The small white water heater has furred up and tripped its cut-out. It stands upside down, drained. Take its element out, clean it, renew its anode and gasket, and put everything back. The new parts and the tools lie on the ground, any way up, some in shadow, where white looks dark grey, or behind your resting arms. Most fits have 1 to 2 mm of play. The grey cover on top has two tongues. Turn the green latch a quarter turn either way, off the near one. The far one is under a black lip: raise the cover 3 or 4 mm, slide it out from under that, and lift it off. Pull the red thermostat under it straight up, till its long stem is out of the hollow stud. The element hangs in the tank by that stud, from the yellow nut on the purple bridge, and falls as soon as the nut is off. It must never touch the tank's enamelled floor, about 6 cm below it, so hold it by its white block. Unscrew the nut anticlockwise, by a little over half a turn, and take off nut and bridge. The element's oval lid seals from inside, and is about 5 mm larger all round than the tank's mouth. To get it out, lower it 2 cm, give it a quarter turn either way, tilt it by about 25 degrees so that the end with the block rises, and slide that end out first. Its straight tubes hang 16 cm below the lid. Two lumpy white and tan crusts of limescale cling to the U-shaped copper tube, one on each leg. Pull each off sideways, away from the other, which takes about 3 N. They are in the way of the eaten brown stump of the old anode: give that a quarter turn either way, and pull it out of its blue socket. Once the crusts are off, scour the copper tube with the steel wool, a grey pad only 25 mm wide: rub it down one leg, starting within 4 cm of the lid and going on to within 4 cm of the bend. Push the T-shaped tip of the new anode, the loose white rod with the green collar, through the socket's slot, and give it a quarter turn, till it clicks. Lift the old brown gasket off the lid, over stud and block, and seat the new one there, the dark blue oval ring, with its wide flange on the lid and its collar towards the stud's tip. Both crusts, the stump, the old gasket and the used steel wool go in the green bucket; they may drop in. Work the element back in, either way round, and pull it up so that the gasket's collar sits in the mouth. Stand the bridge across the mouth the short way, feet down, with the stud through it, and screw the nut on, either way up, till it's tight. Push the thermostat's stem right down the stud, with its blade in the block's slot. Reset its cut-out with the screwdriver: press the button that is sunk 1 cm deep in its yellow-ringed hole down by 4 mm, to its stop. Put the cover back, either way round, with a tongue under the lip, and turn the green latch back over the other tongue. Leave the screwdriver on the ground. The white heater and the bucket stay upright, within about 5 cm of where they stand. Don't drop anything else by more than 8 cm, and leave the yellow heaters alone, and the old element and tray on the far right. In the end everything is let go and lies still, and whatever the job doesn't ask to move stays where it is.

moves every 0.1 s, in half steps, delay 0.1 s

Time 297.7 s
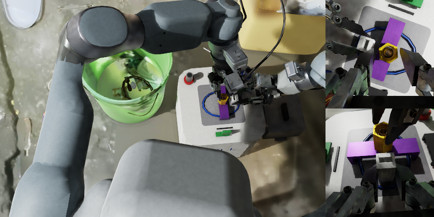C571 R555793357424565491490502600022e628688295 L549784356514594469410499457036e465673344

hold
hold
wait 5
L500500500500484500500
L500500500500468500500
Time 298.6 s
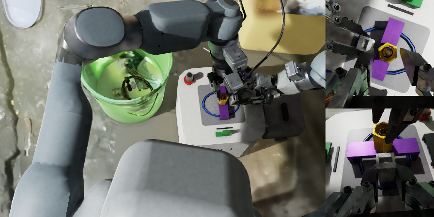C571 R555793357424565491490502600022e628688295 L549785356515594469411499455036e464675345

L500498498500462498500
L502494498500462498500e447518502
L502494498500462498500e447526502
L507498493497462496500
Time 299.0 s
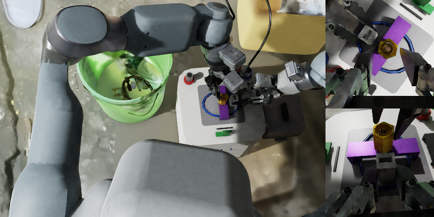C571 R555793357424565491490502600022e628688295 L549785358524594476430500429036e454676345

L506498489498462498500
L503498493500462500500
L503498493500464498500
L503498493498464498500
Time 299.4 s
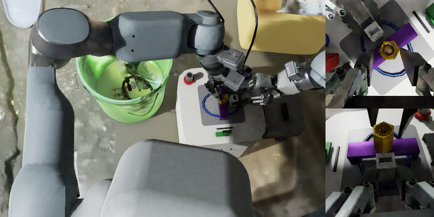C571 R555793357424565491490502600022e628688295 L549784357531594484452500412036e447680345

L503500493498462498500
L503498493500462498500
L502500491500462498500
L504498491498462498500e515430503
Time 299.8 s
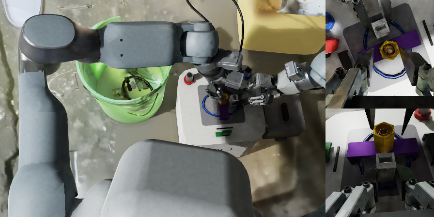C571 R555793357424565491490502600022e628688295 L550784356536593492480499402036e442681344

L494500503503464504500e523422504
L491500508503464504500
L492502501500464502500
L496500499500464502500e508480500
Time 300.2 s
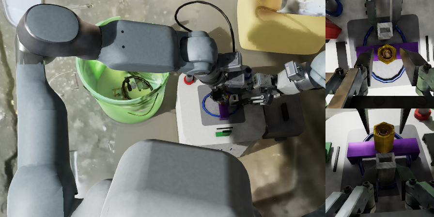C571 R555793357424565491490502600022e628688295 L550784357536593502508499400036e444672344

L496500501502462502500e508484500
L500498500502464502500
L499500496500464500500
L505498495500462498500
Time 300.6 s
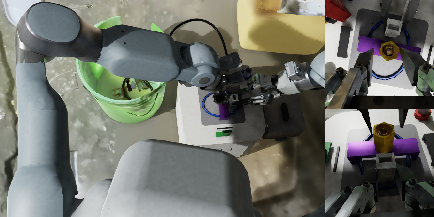C571 R555793357424565491490502600022e628688295 L549784358533594513536500407036e445671344

L503500493500462498500e525482501
L503500495500462500500e531476502
L496500503503464504500
L498504502500462500500
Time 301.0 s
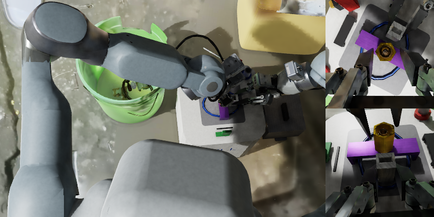C571 R555793357424565491490502600022e628688295 L549784358528593521561500421036e448671345

L504510497500462498500
L503516495500468500500
L503512493500478500500e506540501
L502512500500478500500e502548500
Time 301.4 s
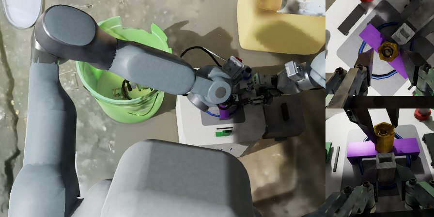C571 R555793357424565491490502600022e628688295 L549787357523593528577500436036e451676345

L502514500498472498500
L502514500498474500500
L504508499500488500464
L502502500500496500464e498518498
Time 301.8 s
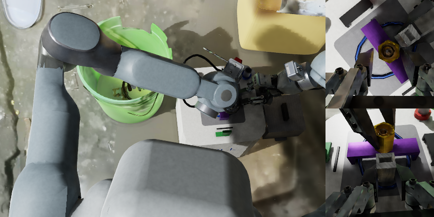C571 R555793357424565491490502600022e628688295 L549789357519593530586499449025e452682345

L500500502500498500475e494516499
L500500502500500500476
L500500502500500500476
hold
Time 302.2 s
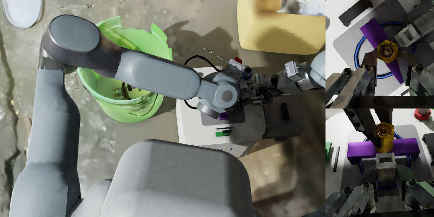C571 R555793357424565491490502600022e628688295 L549789357519593530586499449025e452684345

L500500502500516500490
L502500502500532500490
L500500500500536500490
L500500500500536500490e473496499
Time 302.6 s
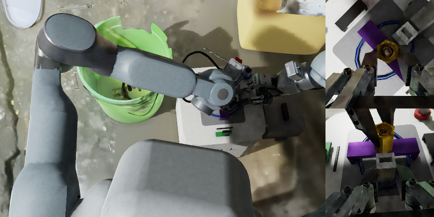C571 R555793357424565491490502600022e628688295 L550789357524594526575499434025e449682345

L500500502500538498490e475492499
L502500500500536498490
L500502500500536500490
L500502500500536500490
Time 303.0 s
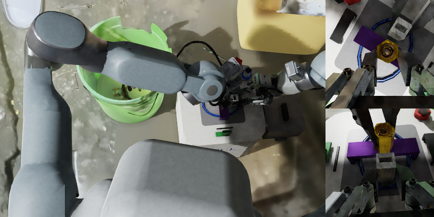C571 R555793357424565491490502600022e628688295 L549789357530593519554499416025e446679345

L502500502500536500490e510450500
L502500500500536500490e520440500
L500502502502538502490
L502502502500538500490
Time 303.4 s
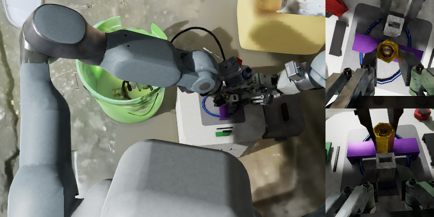C571 R555793357424565491490502600022e628688295 L549789357534593510529500404025e447671344

L502502500500538500490e530454496
L502502500500538500490e538450497
L502502500502538500490
L502502500500538500490
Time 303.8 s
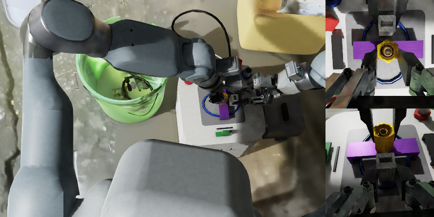C571 R555793357424565491490502600022e628688295 L549789357536593500501500400025e451664344

L502502500500538500490
L502502500500538500490
L502502498500538500490
L502502498500538502490
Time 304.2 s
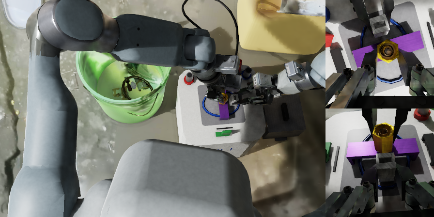C571 R555793357424565492490502600022e628688295 L549789357535593490474500403026e455662344

L502502498500538502490e511520504
L504502497500540500490e503532506
L506502497498538498490
L506502497500538498490
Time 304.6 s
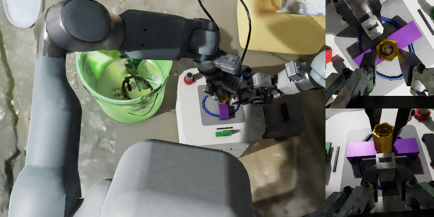C571 R555793357424565491490502600022e628688295 L549789357530594481448500414028e458664344

L505502495500538500490e515526503
L505502495500538500490e511536504
L509502492498522498490
L508502490498506498490
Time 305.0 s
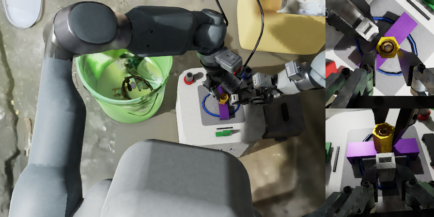C571 R555793357424565491490502600022e628688295 L548789358525594476430500428027e461668344

L508502490
L508502490
L508502490
L508502490
L508502490
L508502490
L508502490
L508502490
L508502490
L508502490
L508502490
L508502488498514498490
L508502488498526498490
L508502488498530498490
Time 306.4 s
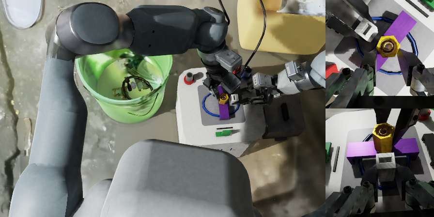C571 R555793357424565491490502600022e628688295 L548789358523594474424500435026e462669344

L508502488498530498490e509536502
L508502486498518498490e498534502
L511502482496506499490
L509502482
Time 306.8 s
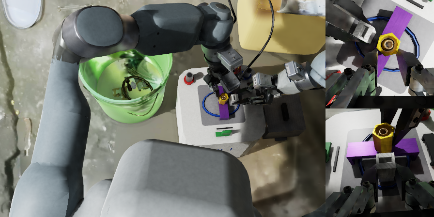C571 R555793357424565491490502600022e628688295 L548789358519594472417500444024e463673345

L509502484
L509502482
L509502482
L509502482
L509502482
L509502482
L509502482
L509502482
L509502482
L509502482
L507502482498514498490
L507504482498526498490
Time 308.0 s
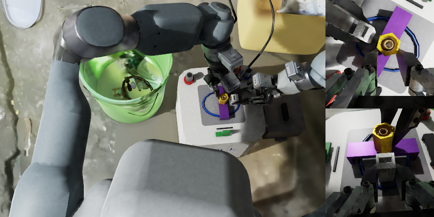C571 R555793357424565491490502600022e628688295 L548789358518594472415500447024e464674345

L507504482498532498490e516532499
L509502482496532499490e514538499
L510502478494518499490
L508502478496506499490
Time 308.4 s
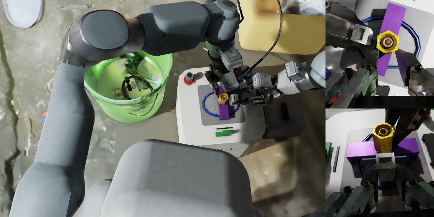C571 R555793357424565491490502600022e628688295 L548789359513594469407500462023e466677344

L508502478
L508502478
L508502478
L508502478
L508502478
L508502478
L508502478
L508502478
L508502478
L508502478
L508502478
L508502478496504499515
L508502478496504499515
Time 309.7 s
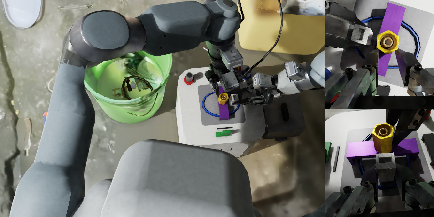C571 R555793357424565491490502600022e628688295 L548789359513594469407500462023e467678344

L508502478496504499513
L507502484498502500505
L504500497
hold
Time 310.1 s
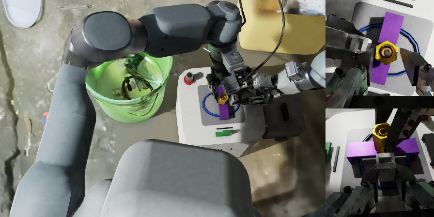C571 R555793357424565491490502600022e628688295 L549790356512594467407500464037e467678344

hold
L500482500
L500464500
L503468504
L503484504e490502502
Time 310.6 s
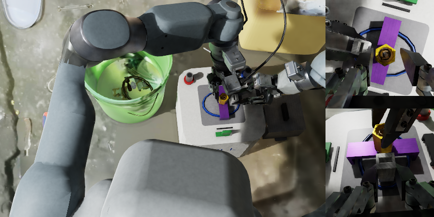C571 R555793357424565491490502600022e628688295 L549786356512594467407500464037e466676344

L500498500e492508501
hold
hold
hold
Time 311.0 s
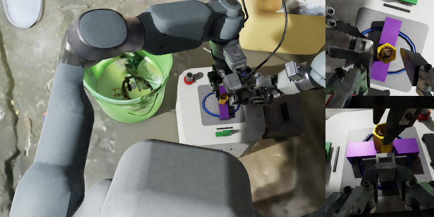C571 R555793357424565491490502600022e628688295 L549785356512594467407500464037e464676345

hold
L500500500500484498500
L500500502500466498500
L498498500500460500500
L502494498500462500500e452516503
L502494498500464500500e449522501
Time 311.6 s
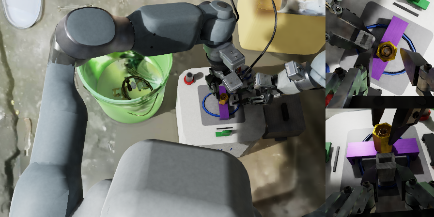C571 R555793357424565491490502600022e628688295 L549785357520594472420500440037e458677345

L503496495498462498500
L504498491498462498500
L503498493500462498500
L501498494500462498500
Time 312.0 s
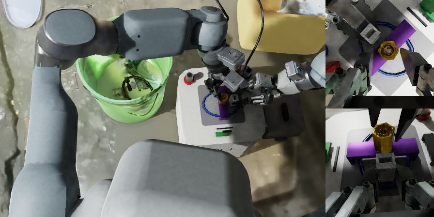C571 R555793357424565491490502600022e628688295 L549785357528594479440500420037e449680345

L501498494498462498500
L501498494498462500500
L503498493500462500500
L503498493500462498500
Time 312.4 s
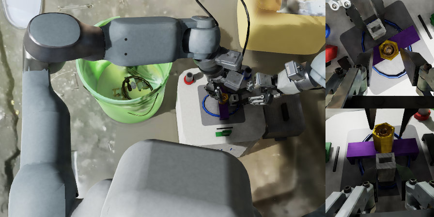C571 R555793357424565491490502600022e628688295 L549785357533594488466500406037e443682344

L502498491498462498500
L501498494498462500500e513424506
L493498505505464503500
L491500506505464503500
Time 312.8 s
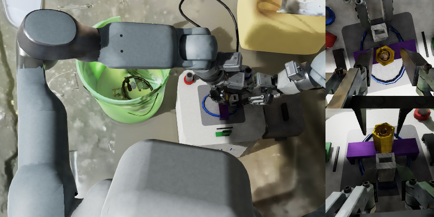C571 R555793357424565491490502600022e628688295 L551784357537593498495499400037e442677344

L492502500500464502500e510464500
L496500499500464502500
L496500503502464502500
L501500496500464500500e506498501
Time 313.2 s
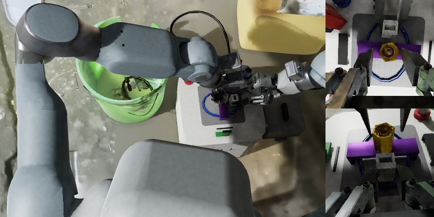C571 R555793357424565491490502600022e628688295 L550785358535593508523500403037e444672344

L501500494500462500500e514486501
L500498500502462500500
L500498500500462500500
L502506498500464500500e523498502
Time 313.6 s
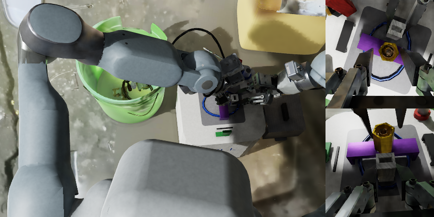C571 R555793357424565491490502600022e628688295 L549785358531593518551500414037e446672344

L505512495500470500500e527500503
L500512498500478502500
L500512500500478500500
L502514500500474498500
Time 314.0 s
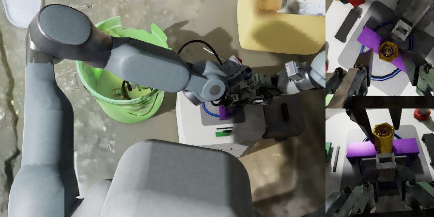C571 R555793357424565491490502600022e628688295 L549787358527593524566500425037e449674345

L502514500500476500500
L504508497500488500463
L504502499500496500463e498516500
L500500502500498500475e494514499
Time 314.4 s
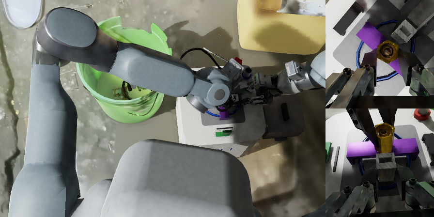C571 R555793357424565491490502600022e628688295 L549789357524593526574500433025e451677345

L502500502500500498476
L502500502500500498476
L502500502500500500476
L502500502500516500490
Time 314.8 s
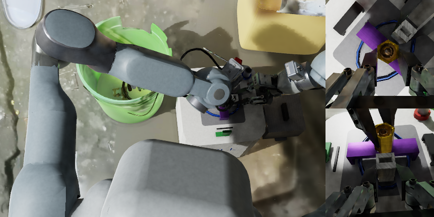C571 R555793357424565491490502600022e628688295 L549789357525593526574499433025e450678345

L502500502500532500490
L502500502500536500490
L502500502500536500490
L502500502502538500490
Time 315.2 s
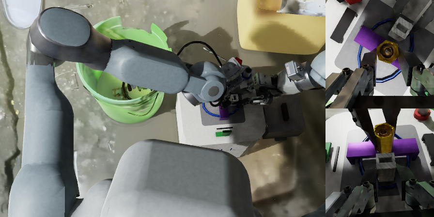C571 R555793357424565491490502600022e628688295 L550789357530593519555499417028e448675345

L502500500502538498490
L500500500500536500490e510456498
L500500500500536500490e522446498
L498500500500538502490
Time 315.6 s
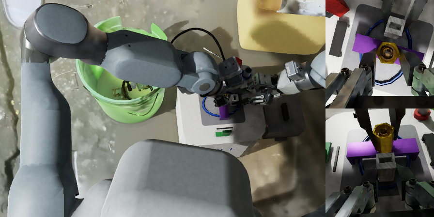C571 R555793357424565491490502600022e628688295 L550789357535593511531499405029e448670344

L500500500500538502490
L500500500500538502490
L500500500500538500490e528466497
L500500500500538500490e530468496
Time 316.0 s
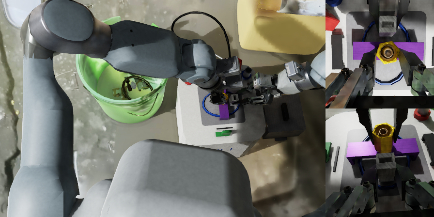C571 R555793357424565491490502600022e628688295 L550789357536593501504499400028e451665344

L500500500502538500490
L500500500500520500490
hold
hold
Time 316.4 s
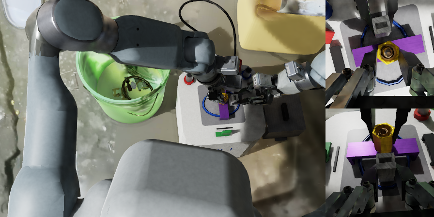C571 R555793357424565491490502600022e628688295 L550789357536593495488500401026e455661344

hold
L500500500500514502490
L500500500500526500490
L500500500502528500490
L500500500502528500490e500516502
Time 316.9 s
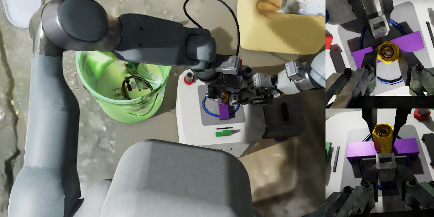C571 R555793357424565491490502600022e628688295 L550789357535593490474500403025e456661343

L500500500500518500490e494518503
hold
hold
hold
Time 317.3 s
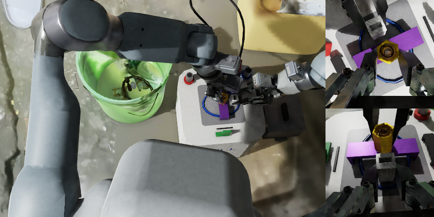C571 R555793357424565491490502600022e628688295 L549789357534593488467500406026e457662344

hold
L502500500500512500490
L502500500500524500490
L502500500502528500490e505520503
L502500500502528500490e499528504
